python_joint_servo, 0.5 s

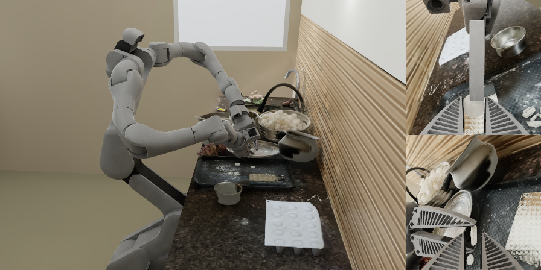R joints -52 -57 -20 -107 106 -58 -3, 363 -45 126, 31 79 -52, 39 -61 -69, 24. L joints -23 64 125 -114 -34 -7 -12, 369 -20 123, 30 -79 -54, -87 1 -50, 33. Base. Camera 370 -1748 816, -12 93 -34, 99 13 0
right.servo_j([-0.907, -0.989, -0.358, -1.865, 1.854, -1.013, -0.046])
right.gripper.move(0.024)
left.servo_j([-0.408, 1.112, 2.181, -1.988, -0.587, -0.118, -0.216])
left.gripper.move(0.033)
base.move(0.000, 0.000, 0.000)

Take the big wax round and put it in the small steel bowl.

right.servo_j([-0.884, -0.974, -0.394, -1.856, 1.845, -0.995, -0.051])
right.gripper.move(0.026)
left.gripper.move(0.027)
